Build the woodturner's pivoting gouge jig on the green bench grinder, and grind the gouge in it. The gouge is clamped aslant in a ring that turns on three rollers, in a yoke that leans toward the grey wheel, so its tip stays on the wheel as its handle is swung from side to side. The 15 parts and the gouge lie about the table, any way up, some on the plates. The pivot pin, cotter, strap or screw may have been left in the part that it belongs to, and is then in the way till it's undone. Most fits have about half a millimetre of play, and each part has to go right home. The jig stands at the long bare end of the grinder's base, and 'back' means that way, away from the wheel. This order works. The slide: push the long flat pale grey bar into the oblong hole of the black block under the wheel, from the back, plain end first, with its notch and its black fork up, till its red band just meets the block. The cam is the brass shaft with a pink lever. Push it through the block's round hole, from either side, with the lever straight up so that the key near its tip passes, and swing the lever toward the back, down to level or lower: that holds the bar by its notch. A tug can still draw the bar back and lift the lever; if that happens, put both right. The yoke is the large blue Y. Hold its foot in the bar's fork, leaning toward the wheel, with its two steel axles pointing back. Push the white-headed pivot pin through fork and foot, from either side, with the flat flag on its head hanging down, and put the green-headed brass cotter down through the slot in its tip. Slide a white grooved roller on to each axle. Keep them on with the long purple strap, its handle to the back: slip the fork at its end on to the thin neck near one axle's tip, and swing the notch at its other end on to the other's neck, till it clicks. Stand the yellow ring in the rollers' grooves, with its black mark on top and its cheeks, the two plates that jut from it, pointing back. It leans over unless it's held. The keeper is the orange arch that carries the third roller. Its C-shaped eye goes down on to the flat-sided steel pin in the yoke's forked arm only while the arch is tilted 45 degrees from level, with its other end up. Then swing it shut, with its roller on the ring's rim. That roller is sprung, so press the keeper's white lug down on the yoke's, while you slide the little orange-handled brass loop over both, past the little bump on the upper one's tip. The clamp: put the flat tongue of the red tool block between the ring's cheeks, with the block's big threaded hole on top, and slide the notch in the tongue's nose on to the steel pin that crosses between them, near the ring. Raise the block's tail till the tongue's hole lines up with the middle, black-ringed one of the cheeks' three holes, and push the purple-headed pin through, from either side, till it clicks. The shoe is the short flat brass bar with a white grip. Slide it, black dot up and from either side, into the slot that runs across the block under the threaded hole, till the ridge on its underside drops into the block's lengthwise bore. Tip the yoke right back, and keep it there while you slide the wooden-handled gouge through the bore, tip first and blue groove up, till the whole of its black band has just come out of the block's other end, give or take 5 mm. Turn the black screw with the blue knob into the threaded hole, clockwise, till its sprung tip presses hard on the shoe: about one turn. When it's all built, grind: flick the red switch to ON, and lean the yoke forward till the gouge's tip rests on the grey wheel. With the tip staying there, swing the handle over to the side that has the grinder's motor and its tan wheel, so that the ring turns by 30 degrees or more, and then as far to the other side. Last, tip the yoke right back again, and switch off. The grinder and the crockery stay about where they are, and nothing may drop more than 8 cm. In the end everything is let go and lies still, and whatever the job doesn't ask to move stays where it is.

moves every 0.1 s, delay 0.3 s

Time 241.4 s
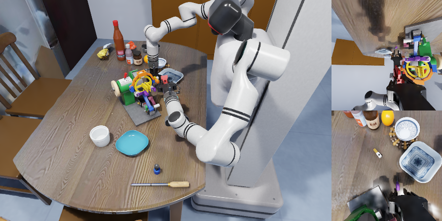C545 R481692491500600506600500505029e527602512 L498650448485520597401503484022e535614325

hold
hold
hold
R500504500500499500500
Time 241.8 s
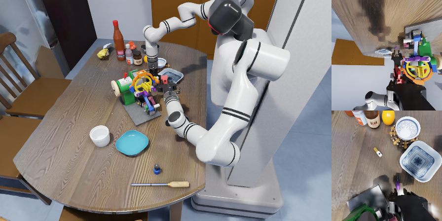C545 R481692491500600506600499506029e527602511 L498650448485520597401503484022e535614325

R500507500
R501507500499499500500
R501507500499498500500
R500508500
R500507499
R501507499
